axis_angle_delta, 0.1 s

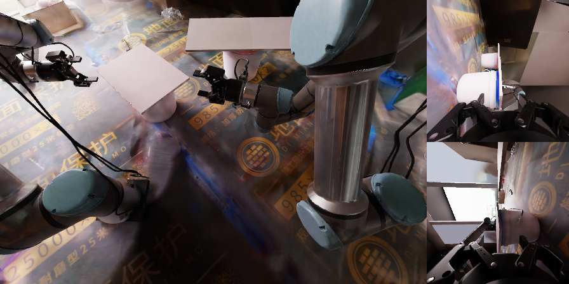R 381 115 199, 30 95 -6, -2 -5 -100, 88. L 450 526 197, 5 -100 0, 0 0 100, 87. Camera -64 32 651, 43 3 -90, 2 -100 -2

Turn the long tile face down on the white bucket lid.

right position: -0.1 0.0 0.2; rotation: 0.27 -0.95 -0.13 0.1
left position: 0.0 0.1 0.0; rotation: -0.16 0.98 -0.13 0.1; gripper: 8.7
